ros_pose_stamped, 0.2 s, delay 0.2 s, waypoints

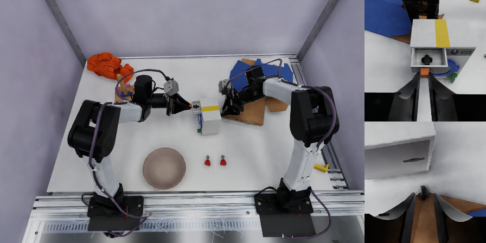R 388 -130 46, 6 77 -64, 100 -7 1, 25. L 362 33 126, 9 -98 -15, -100 -10 1, 12. Camera -137 47 855, 50 1 -86, -1 -100 -2
right_pose: {position: {x: 0.3877, y: -0.1298, z: 0.0462}, orientation: {x: -0.662, y: -0.617, z: -0.314, w: 0.288}}
right_gripper: {position: 0.0253}
left_pose: {position: {x: 0.3619, y: 0.0326, z: 0.1258}, orientation: {x: 0.562, y: -0.507, z: 0.482, w: 0.441}}
left_gripper: {position: 0.0119}

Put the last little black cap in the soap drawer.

right_pose: {position: {x: 0.3902, y: -0.1293, z: 0.0318}, orientation: {x: -0.670, y: -0.618, z: -0.310, w: 0.272}}
right_gripper: {position: 0.0252}
left_pose: {position: {x: 0.3616, y: 0.0326, z: 0.1256}, orientation: {x: 0.562, y: -0.507, z: 0.481, w: 0.443}}
left_gripper: {position: 0.0000}
